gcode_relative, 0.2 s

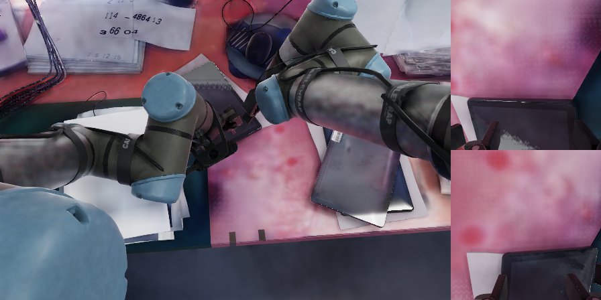R 504 -72 69, -16 38 -91, -56 73 40, 61. L 447 21 62, 26 -23 -94, -37 87 -31, 74. Camera 19 11 826, 46 -1 -89, -2 -100 0

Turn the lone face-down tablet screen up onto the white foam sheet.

T1 G91 G1 X0.4 Y0.0 Z-3.8 A-0.3 B0.5 C0.0 S60.2
T2 G91 G1 X2.7 Y-2.1 Z-3.9 A-0.5 B0.6 C0.0 S73.2
